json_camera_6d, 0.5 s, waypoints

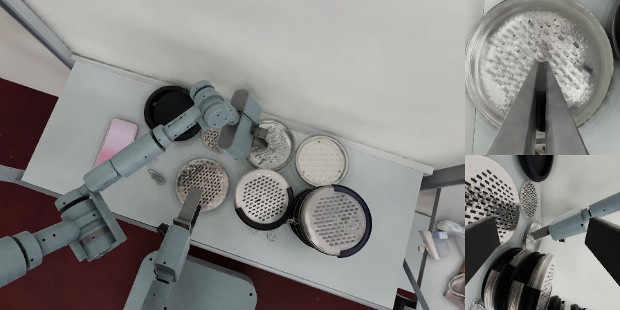R -91 113 776, 29 -80 53, 12 -51 -85, 88. L 83 -33 916, 47 31 83, -31 93 -18, 0. Camera 914, 0 -19 -98
{"right": {"position": [-0.091, 0.113, 0.776], "rotation": [-0.950, -0.309, 0.051, 0.121, -0.513, -0.850], "gripper": 0.088}, "left": {"position": [0.083, -0.033, 0.916], "rotation": [0.826, 0.173, -0.537, -0.310, 0.934, -0.176], "gripper": 0.000}}

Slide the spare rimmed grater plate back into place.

{"right": {"position": [-0.091, 0.113, 0.776], "rotation": [-0.950, -0.309, 0.053, 0.120, -0.514, -0.849], "gripper": 0.088}, "left": {"position": [0.072, -0.035, 0.892], "rotation": [0.828, 0.177, -0.532, -0.311, 0.934, -0.174], "gripper": 0.012}}
